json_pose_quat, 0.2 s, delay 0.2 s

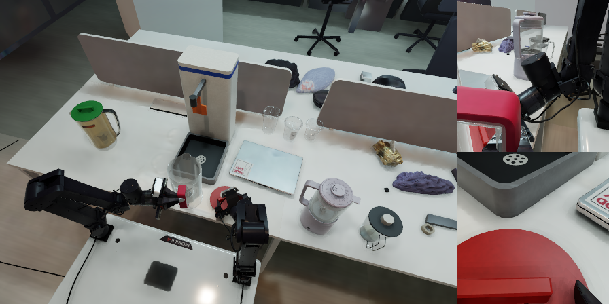R 286 -157 28, 69 59 -41, 66 -75 3, 87. L 160 -12 189, 26 -97 3, -97 -25 3, 12. Camera -210 -290 1056, 58 15 -80, 27 -96 1
{"right": {"position": [0.286, -0.157, 0.028], "rotation": [0.178, -0.784, -0.303, -0.512], "gripper": 0.087}, "left": {"position": [0.160, -0.012, 0.189], "rotation": [0.446, 0.559, -0.417, 0.560], "gripper": 0.012}}

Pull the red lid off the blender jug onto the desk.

{"right": {"gripper": 0.088}, "left": {"position": [0.161, -0.011, 0.177], "rotation": [0.433, 0.544, -0.426, 0.579], "gripper": 0.000}}
